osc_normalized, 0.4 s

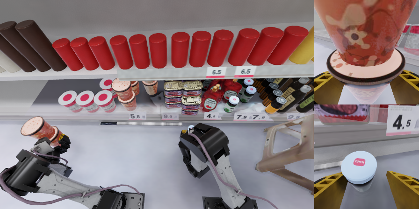R 345 -121 -65, 91 -23 -36, -23 -97 4, 77. L 262 638 26, 89 45 -9, 45 -89 4, 82. Camera 26 9 700, 56 10 -82, 5 -100 -8

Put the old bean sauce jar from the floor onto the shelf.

[0.003, -0.001, -0.003, 0.000, 0.006, 0.008, -0.66, 0.196, -0.588, 0.175, 0.001, 0.006, -0.110, -0.62]
